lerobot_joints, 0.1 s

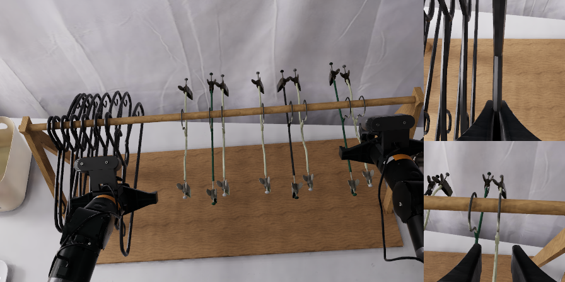R joints -1 101 -93 9 22 -9, 532 -221 352, 90 15 -40, 17 -99 0, 25. L joints -9 80 -76 10 50 -18, 387 280 311, 68 8 -73, 12 -99 0, 3. Camera 10 -1 1075, 55 12 -83, 10 -99 -8
{"right_j1.pos": -1.2, "right_j2.pos": 100.6, "right_j3.pos": -92.8, "right_j4.pos": 8.9, "right_j5.pos": 22.4, "right_j6.pos": -8.7, "right_grip.pos": 25, "left_j1.pos": -8.9, "left_j2.pos": 79.5, "left_j3.pos": -76.5, "left_j4.pos": 10.3, "left_j5.pos": 49.8, "left_j6.pos": -18.0, "left_grip.pos": 3}

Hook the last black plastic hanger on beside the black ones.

{"right_j1.pos": -1.2, "right_j2.pos": 100.6, "right_j3.pos": -92.8, "right_j4.pos": 8.9, "right_j5.pos": 22.4, "right_j6.pos": -8.7, "right_grip.pos": 27, "left_j1.pos": -8.5, "left_j2.pos": 83.3, "left_j3.pos": -81.4, "left_j4.pos": 11.5, "left_j5.pos": 51.7, "left_j6.pos": -19.3, "left_grip.pos": 0}
